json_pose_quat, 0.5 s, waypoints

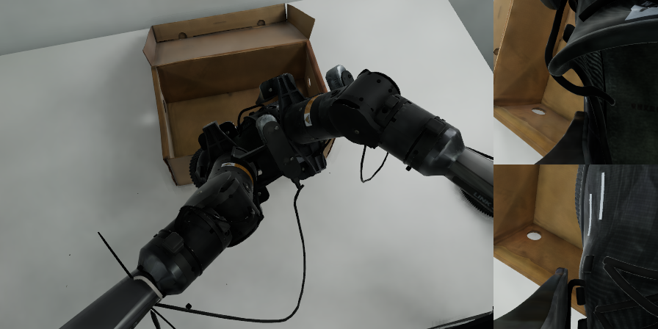R 363 -56 219, 42 29 -86, -85 -20 -48, 99. L 336 16 210, 64 -17 -75, -76 -28 -58, 77. Camera 40 67 810, 42 -10 -90, -22 -98 0
{"right": {"position": [0.363, -0.056, 0.219], "rotation": [0.250, -0.770, 0.581, -0.083], "gripper": 0.099}, "left": {"position": [0.336, 0.016, 0.210], "rotation": [0.140, -0.734, 0.582, -0.322], "gripper": 0.077}}

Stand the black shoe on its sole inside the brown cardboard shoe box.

{"right": {"position": [0.333, -0.140, 0.259], "rotation": [0.251, -0.806, 0.532, -0.072], "gripper": 0.100}, "left": {"position": [0.377, 0.022, 0.214], "rotation": [0.100, -0.705, 0.626, -0.319], "gripper": 0.036}}
